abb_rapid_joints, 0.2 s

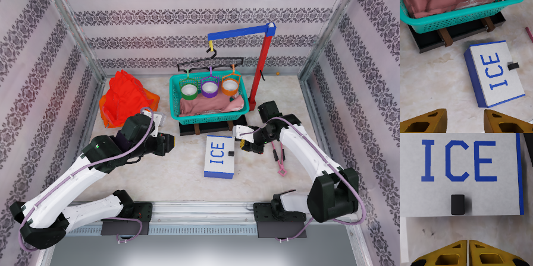R joints 15 75 56 -56 -28 -66, 233 -162 148, 11 50 -86, 99 -11 6, 0. L joints -48 54 66 -56 -4 -31, 190 117 284, 54 -47 -70, -35 -88 33, 26. Camera -164 -4 945, 50 2 -87, 0 -100 -2
T_ROB_R: MoveAbsJ [15.1,74.7,56.1,-56.0,-27.6,-66.0], vmax, fine, tool0;
T_ROB_R: g_MoveTo 0.0;
T_ROB_L: MoveAbsJ [-47.9,53.9,66.0,-55.9,-3.6,-31.0], vmax, fine, tool0;
T_ROB_L: g_MoveTo 25.8;

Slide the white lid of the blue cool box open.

T_ROB_R: MoveAbsJ [15.1,75.7,52.3,-55.1,-27.7,-67.2], vmax, fine, tool0;
T_ROB_L: MoveAbsJ [-48.0,52.5,68.0,-55.5,0.9,-31.0], vmax, fine, tool0;
T_ROB_L: g_MoveTo 25.6;
